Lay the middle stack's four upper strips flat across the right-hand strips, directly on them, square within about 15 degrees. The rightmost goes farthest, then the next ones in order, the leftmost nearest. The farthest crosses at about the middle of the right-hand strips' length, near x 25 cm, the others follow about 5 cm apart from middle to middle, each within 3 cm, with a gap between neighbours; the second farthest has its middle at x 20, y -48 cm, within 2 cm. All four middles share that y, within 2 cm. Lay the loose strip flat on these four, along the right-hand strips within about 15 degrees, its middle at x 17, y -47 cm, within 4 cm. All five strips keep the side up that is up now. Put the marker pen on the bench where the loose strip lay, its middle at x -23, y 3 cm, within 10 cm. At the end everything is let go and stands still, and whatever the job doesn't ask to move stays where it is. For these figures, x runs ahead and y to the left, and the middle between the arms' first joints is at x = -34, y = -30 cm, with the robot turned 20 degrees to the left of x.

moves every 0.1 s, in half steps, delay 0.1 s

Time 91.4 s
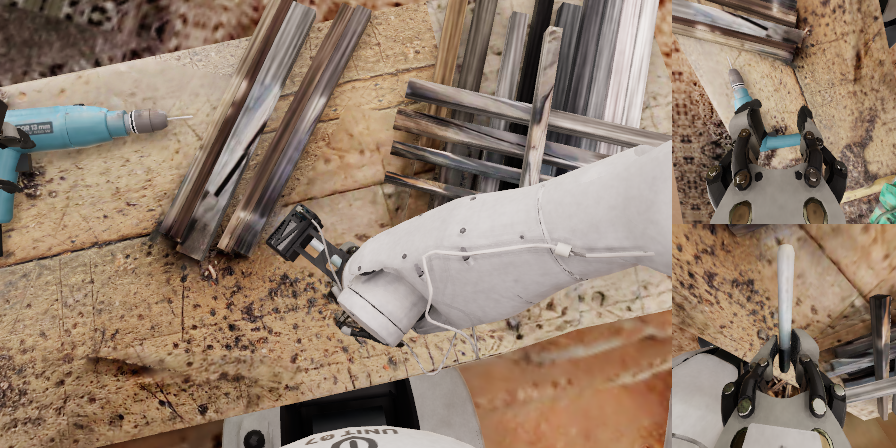C581 R497708263478597514553500585017e559588267 L397682296557582491484500401045e397601238

R372512448500450500490
R372510448500454502490
R373510451500466502490
R373512453502476500490e424566482
R373520451502488500490e430586480
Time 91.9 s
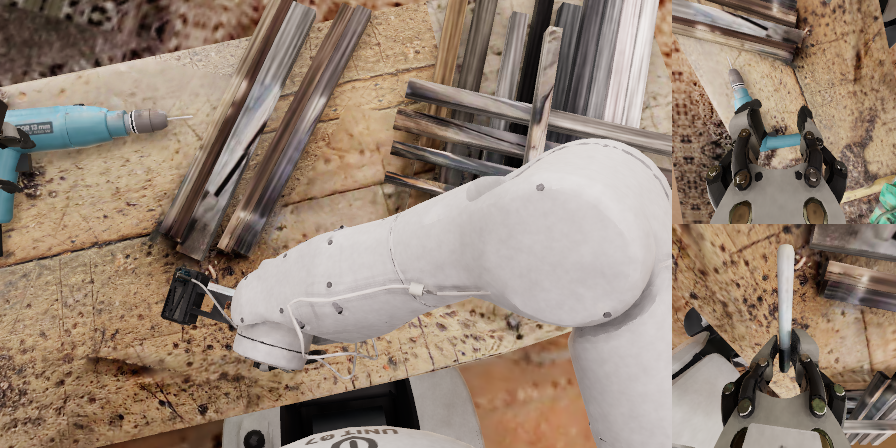C581 R465711251475597506519499598017e535599263 L397682296557582491484500401045e397601238

R372528444
R382548448
R395564454e469682458
R440576464494504501490
R474580468490506501490e501620460
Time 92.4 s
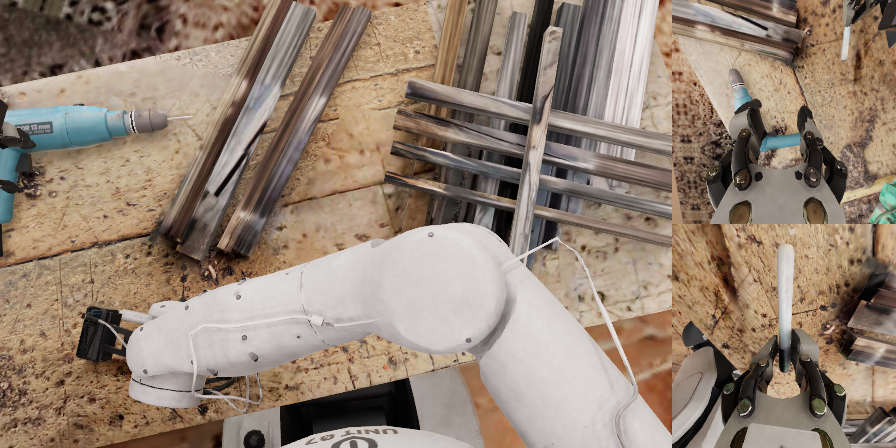C581 R439723242474596506517498598017e523625255 L397682296557582491484500401045e397601238

R496558485494502499490
R501534492
R500514500500502500526
R502506500502500500526e504512497
R500502500500500500521
